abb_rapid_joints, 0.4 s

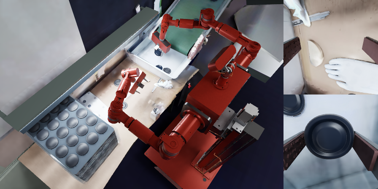R joints 0 86 -12 -33 92 78 -53, 580 -281 99, 16 -8 -98, 98 -13 16, 66. L joints -5 86 17 -67 -121 55 126, 459 49 87, -5 -46 -88, -5 89 -46, 94. Camera -89 661 1281, 36 -40 -85, -74 -67 0
T_ROB_R: MoveAbsJ [0.4,86.0,-12.1,-32.6,91.9,78.3,-52.8], vmax, fine, tool0;
T_ROB_R: g_MoveTo 66.2;
T_ROB_L: MoveAbsJ [-5.2,85.9,17.0,-66.7,-121.4,55.5,126.1], vmax, fine, tool0;
T_ROB_L: g_MoveTo 94.0;

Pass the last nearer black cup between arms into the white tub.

T_ROB_R: g_MoveTo 55.7;
T_ROB_L: MoveAbsJ [-11.9,82.5,31.4,-69.7,-114.1,66.1,137.7], vmax, fine, tool0;
T_ROB_L: g_MoveTo 93.6;
